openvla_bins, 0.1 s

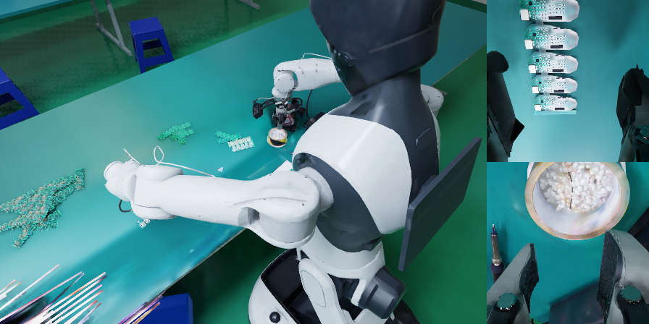R 161 -170 1319, 1 65 76, -1 -76 65, 40. L -351 188 1105, 9 56 82, 80 45 -40, 65. Camera 999, 0 -65 -76

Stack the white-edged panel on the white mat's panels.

128 128 128 128 128 128 86 126 128 127 125 126 131 133
